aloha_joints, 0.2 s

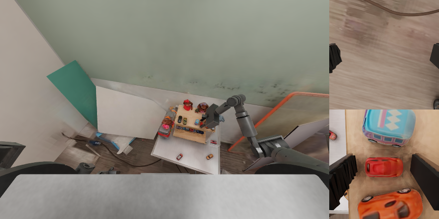R joints 126 -62 -100 -88 42 109 -45, 527 -294 269, 9 33 -94, 96 -27 0, 56. L joints 75 83 -163 -2 83 6 -25, 264 529 -273, 21 0 -98, 0 -100 1, 96. Torso joints 198. Base. Camera 63 2 1006, 64 0 -77, 0 -100 0
[1.313, 1.451, -2.837, -0.043, 1.452, 0.099, -0.445, 1.00, 2.199, -1.078, -1.748, -1.536, 0.740, 1.894, -0.780, 0.59, 0.198, 0.000, 0.000, 0.000]

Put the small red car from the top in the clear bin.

[1.313, 1.451, -2.837, -0.043, 1.452, 0.099, -0.445, 0.99, 2.199, -1.078, -1.748, -1.536, 0.740, 1.894, -0.780, 0.51, 0.198, 0.000, 0.000, 0.000]
